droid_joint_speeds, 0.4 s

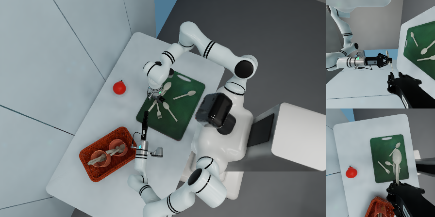R joints 81 85 -127 -84 -95 -97 -7, 308 -75 261, 0 0 -100, -98 20 0, 9. L joints -21 -94 139 58 1 61 54, 329 16 257, 31 -95 -1, 1 1 -100, 28. Camera 138 242 1312, 11 -26 -96, -92 -39 0

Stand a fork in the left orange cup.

[0.00, 0.00, 0.00, 0.00, 0.00, 0.00, 0.00, 1.00, 0.03, 0.23, 0.03, 0.67, 0.07, -0.64, -0.03, 0.54]
